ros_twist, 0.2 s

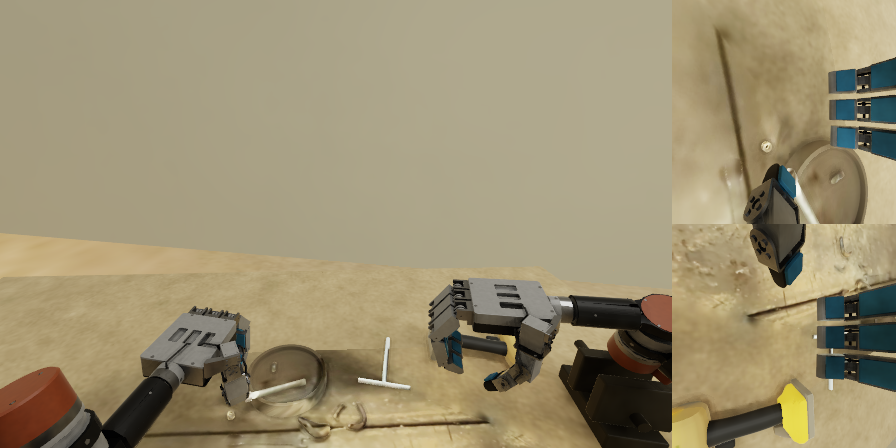R 536 -235 119, 0 0 -100, -75 -66 0, 30, tips -99 -65 136, -97 -108 134, -71 -124 130, -45 -139 126. L 574 192 60, 7 3 -100, 92 39 8, 57, tips -101 59 139, -109 131 141, -81 145 139, -51 156 134. Base. Camera 113 0 547, 94 0 -35, 0 -100 0

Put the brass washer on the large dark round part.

right_twist: {linear: {x: 0.000, y: 0.000, z: 0.000}, angular: {x: 0.00, y: 0.00, z: 0.00}}
right_gripper: {position: 0.031}
right_thumb: {thumb_x: 0.000, thumb_y: 0.000, thumb_z: 0.000}
right_index: {index_x: 0.000, index_y: 0.000, index_z: 0.000}
right_middle: {middle_x: 0.000, middle_y: 0.000, middle_z: 0.000}
right_ring: {ring_x: 0.000, ring_y: 0.000, ring_z: 0.000}
left_twist: {linear: {x: -0.021, y: 0.003, z: -0.023}, angular: {x: -0.03, y: 0.12, z: 0.29}}
left_gripper: {position: 0.049}
left_thumb: {thumb_x: 0.002, thumb_y: 0.015, thumb_z: -0.008}
left_index: {index_x: 0.022, index_y: -0.034, index_z: -0.011}
left_middle: {middle_x: 0.020, middle_y: -0.035, middle_z: -0.012}
left_ring: {ring_x: 0.020, ring_y: -0.039, ring_z: -0.017}
cmd_vel: {linear: {x: 0.000, y: 0.000}, angular: {z: 0.00}}
